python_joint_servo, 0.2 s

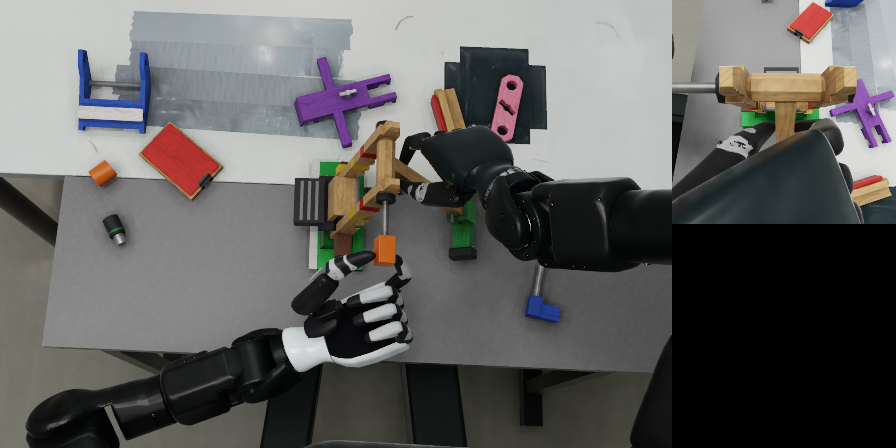R joints -117 -36 133 -19 75 13 -32, 451 -43 191, 3 64 -77, 100 -1 3, 15, tips -12 77 195, -5 112 194, -15 81 136, -37 91 130, -58 103 126. L joints -27 26 -61 -14 -138 3 -14, 340 -22 230, 71 -19 68, -1 -97 -25, 19, tips 18 63 195, 27 136 187, 33 95 136, 54 101 128, 77 112 122. Camera 129 26 1140, 26 1 -96, 3 -100 0
right.servo_j([-2.043, -0.635, 2.317, -0.325, 1.310, 0.234, -0.562])
right.gripper.move(0.015)
right.move_thumb(-0.012, 0.077, 0.195)
right.move_index(-0.005, 0.112, 0.194)
right.move_middle(-0.015, 0.081, 0.136)
right.move_ring(-0.037, 0.091, 0.130)
right.move_little(-0.058, 0.103, 0.126)
left.servo_j([-0.466, 0.460, -1.073, -0.250, -2.400, 0.059, -0.241])
left.gripper.move(0.019)
left.move_thumb(0.018, 0.063, 0.195)
left.move_index(0.027, 0.136, 0.187)
left.move_middle(0.033, 0.095, 0.136)
left.move_ring(0.054, 0.101, 0.128)
left.move_little(0.077, 0.112, 0.122)

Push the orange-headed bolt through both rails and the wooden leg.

right.servo_j([-2.043, -0.635, 2.314, -0.328, 1.309, 0.230, -0.561])
right.gripper.move(0.000)
left.servo_j([-0.476, 0.458, -1.067, -0.236, -2.408, 0.060, -0.240])
left.gripper.move(0.000)
